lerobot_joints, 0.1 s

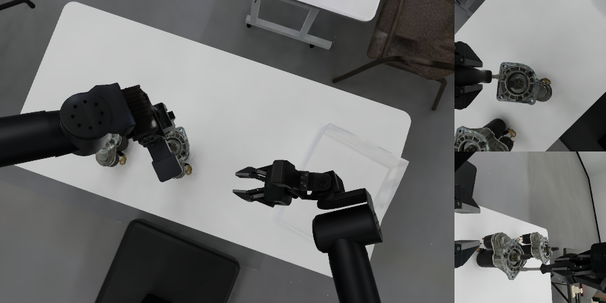R joints -69 -51 80 -84 -52 10 73, 452 -121 285, -26 82 -50, 96 21 -17, 34. L joints -118 26 -128 -92 27 8 -63, 506 100 306, 7 -1 -100, -72 69 -5, 23. Camera 430 -98 1156, 9 4 -99, 36 -93 0
{"right_j1.pos": -69.4, "right_j2.pos": -51.3, "right_j3.pos": 79.8, "right_j4.pos": -84.4, "right_j5.pos": -52.1, "right_j6.pos": 9.9, "right_j7.pos": 72.9, "right_grip.pos": 32, "left_j1.pos": -118.3, "left_j2.pos": 25.9, "left_j3.pos": -128.4, "left_j4.pos": -92.0, "left_j5.pos": 26.8, "left_j6.pos": 8.3, "left_j7.pos": -63.0, "left_grip.pos": 22}

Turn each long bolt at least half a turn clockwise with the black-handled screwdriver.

{"right_j1.pos": -69.4, "right_j2.pos": -51.3, "right_j3.pos": 79.8, "right_j4.pos": -84.4, "right_j5.pos": -52.1, "right_j6.pos": 9.9, "right_j7.pos": 72.9, "right_grip.pos": 33, "left_j1.pos": -118.2, "left_j2.pos": 25.8, "left_j3.pos": -128.4, "left_j4.pos": -91.8, "left_j5.pos": 26.9, "left_j6.pos": 8.2, "left_j7.pos": -63.1, "left_grip.pos": 0}
